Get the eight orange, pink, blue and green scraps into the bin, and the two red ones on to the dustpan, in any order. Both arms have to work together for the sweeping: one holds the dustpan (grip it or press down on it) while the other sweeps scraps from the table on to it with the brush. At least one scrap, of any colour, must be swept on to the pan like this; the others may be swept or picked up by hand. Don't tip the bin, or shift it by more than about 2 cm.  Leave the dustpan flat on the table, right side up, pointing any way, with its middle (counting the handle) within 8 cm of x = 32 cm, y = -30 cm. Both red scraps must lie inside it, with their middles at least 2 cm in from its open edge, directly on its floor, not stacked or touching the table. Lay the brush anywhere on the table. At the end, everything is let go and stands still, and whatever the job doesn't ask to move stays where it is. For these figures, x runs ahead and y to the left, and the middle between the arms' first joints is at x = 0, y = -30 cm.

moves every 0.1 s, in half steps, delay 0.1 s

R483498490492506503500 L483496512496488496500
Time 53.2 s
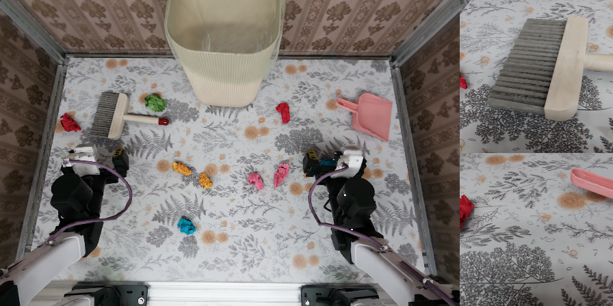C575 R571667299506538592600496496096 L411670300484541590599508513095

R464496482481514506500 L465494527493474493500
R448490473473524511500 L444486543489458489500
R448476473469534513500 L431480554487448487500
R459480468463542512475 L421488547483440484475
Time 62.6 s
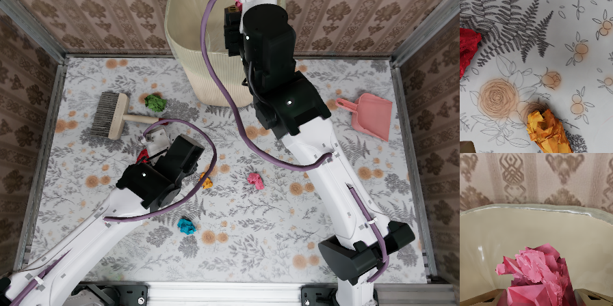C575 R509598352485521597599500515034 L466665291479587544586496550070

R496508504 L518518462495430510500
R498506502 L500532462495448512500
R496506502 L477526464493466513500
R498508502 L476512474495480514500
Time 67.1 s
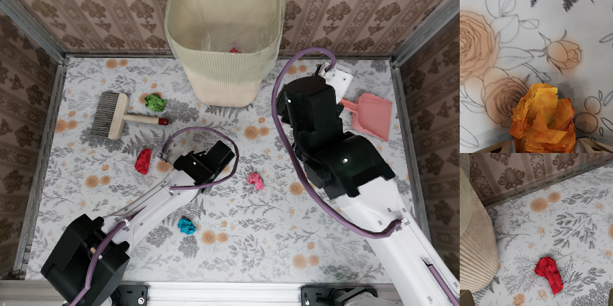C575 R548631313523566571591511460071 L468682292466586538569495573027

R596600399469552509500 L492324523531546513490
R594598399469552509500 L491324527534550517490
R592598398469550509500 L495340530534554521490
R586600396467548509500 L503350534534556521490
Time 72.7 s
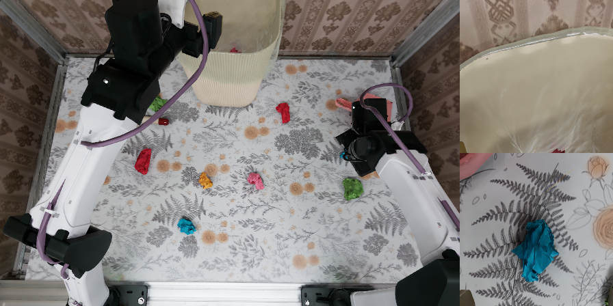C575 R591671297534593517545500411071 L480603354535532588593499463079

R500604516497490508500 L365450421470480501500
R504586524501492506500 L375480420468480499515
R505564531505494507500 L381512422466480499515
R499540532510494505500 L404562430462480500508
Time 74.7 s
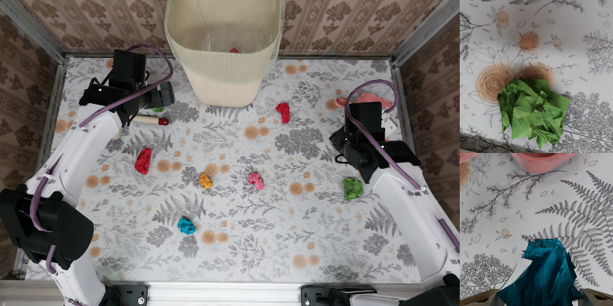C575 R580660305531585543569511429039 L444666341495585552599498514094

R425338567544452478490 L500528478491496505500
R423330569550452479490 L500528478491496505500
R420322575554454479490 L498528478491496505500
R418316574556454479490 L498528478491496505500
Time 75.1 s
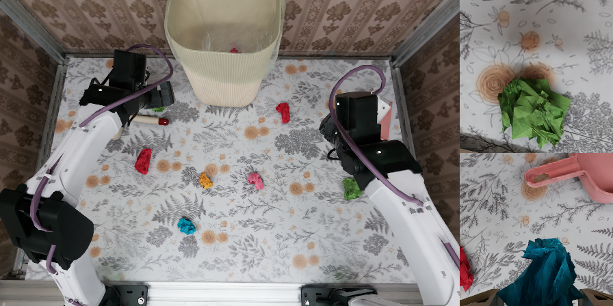C575 R569643312526575561585512448039 L444666340495586552599498514094

R416312574558452482490 L500526480491496505500
R415308570558452482490 L500526480491496505500
R413306568560452482490 L500526480491496505500
R407302565560450484490 L500526480491496505500
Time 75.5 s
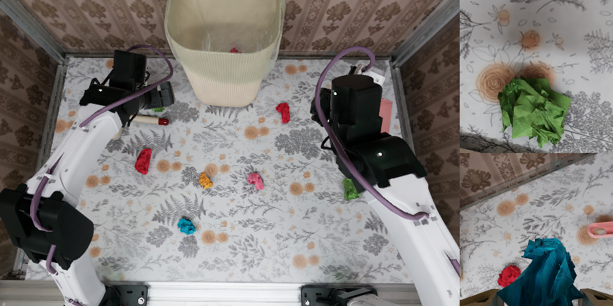C575 R557621322517557580595511472039 L444666340495586551599498514094

R403308565558448484490 L500526480491496505500
R397318566556446483490 L500526480491496505500
R391334570554444483490 L500524480491496505500
R374366576548448483490 L500520484494498503500
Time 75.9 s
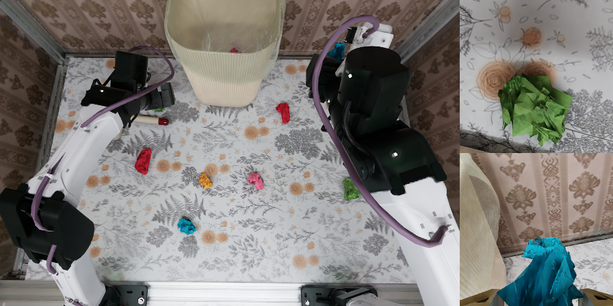C575 R546598331502537593600507495039 L444668339493586550599499515094

R360386579544452484490 L497512490
R352426580535462489490 L495510491
R350464578529470495490 L497506494
R362504573522480498490 L497504494
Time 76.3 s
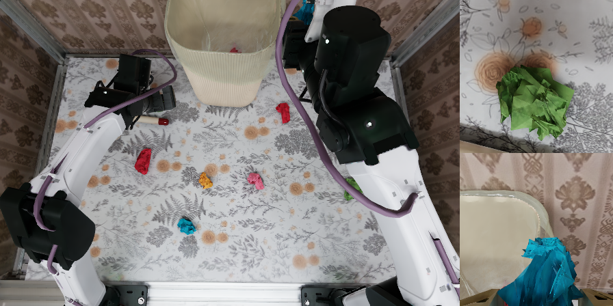C575 R526594343489529595599500511039 L444669339493587549599500515094

R373526568518486502490 L497504494
R402520555518492504490 L496504496
R425500545522496506490 L496504496
R455468528524498506490 L496502496
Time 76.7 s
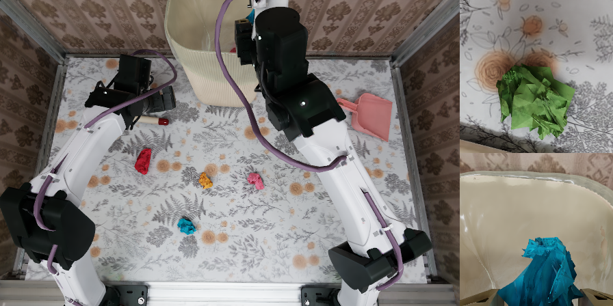C575 R513607350486532594599498515039 L444669338493587549599500515094

R472444517525498508490 L496502496
R479434508525498508490 L496502496
R479438508523496508490 L496502496
R477444506521496508490 L496502496
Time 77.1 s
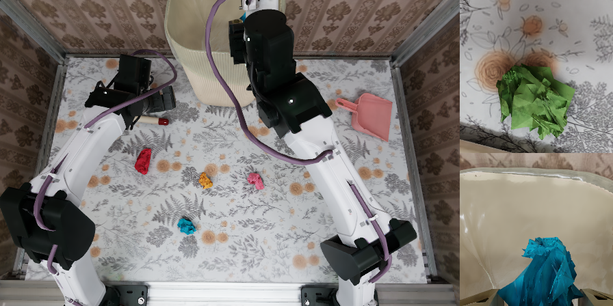C575 R512607352488530595599498513039 L444669338493587549599500515094

R477446506521494508490 L496502496
R477448506519494508490 L496502496
R475448506519494508490 L496500496
R477448506519494508490 L498500498
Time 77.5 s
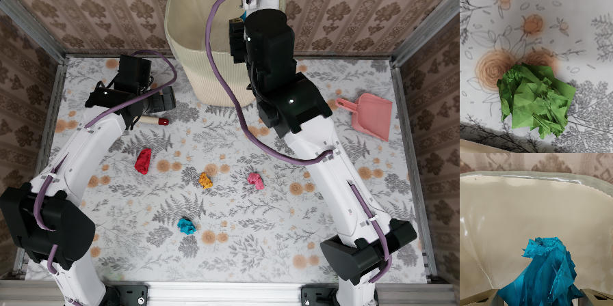C575 R512606352488530595599498513039 L444669338492587549599500515094

R475450506519494508490
R475454506520494506490
R477454506518494506490
R477454506518494506490
R477454506518494506490
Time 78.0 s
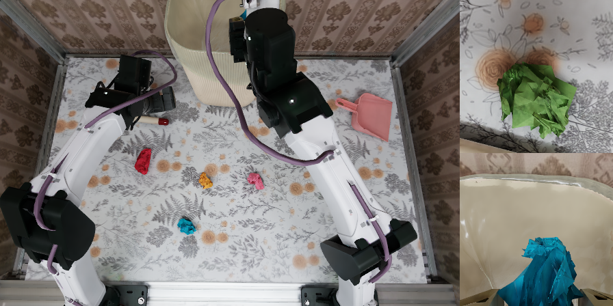C575 R512605352488529595599499513039 L444669338492587549599500515094

R475458506518494506490
R475460506518494506490
R478464504516494506490
R480470504514496505490
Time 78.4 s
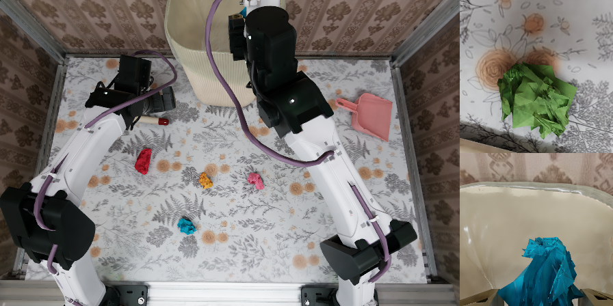C575 R512603352487527595599499514039 L444669338492587549599500515094

R480470504514496505490
R482472504514496505490
R482472504514496505490
R482472504514496505490
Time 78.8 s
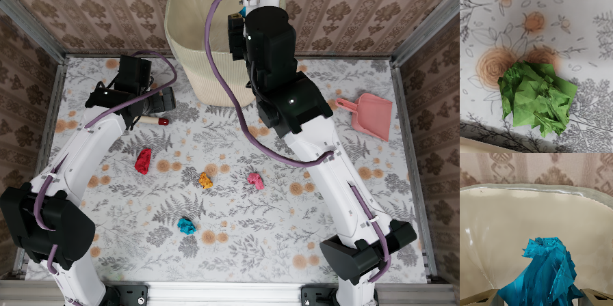C575 R511603352487526596599499514039 L444670338492587548599500515094

R482474504512496503490
R482476504512496503490
R482476504512496503490
R482476504512496503490
R482476504512496503490
R482476504512496503540 L497528512
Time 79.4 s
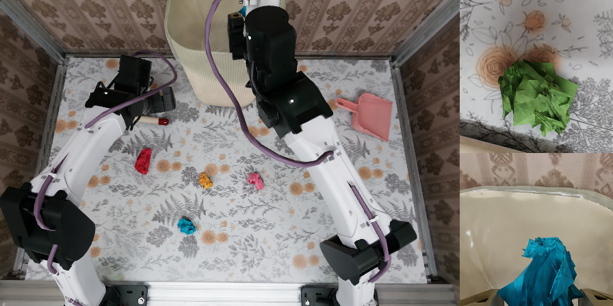C575 R511602352487525596599499514042 L444670338492587548599500515094

R485476505510496503540 L494558524
R490482503508498503536 L493586533
R496488502 L496602542
R524494476498500502500 L494582540
